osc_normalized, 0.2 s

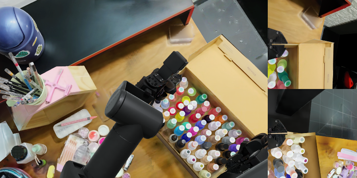R 101 -96 101, -14 60 -79, 98 20 -2, 3. L 416 -75 102, 16 -60 -79, -95 -30 4, 3. Camera 220 161 1203, 19 -9 -98, -42 -91 0

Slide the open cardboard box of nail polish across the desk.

[-0.006, 0.000, 0.002, 0.000, 0.000, 0.000, 1.00, -0.002, 0.006, 0.000, 0.000, 0.000, 0.003, 1.00]
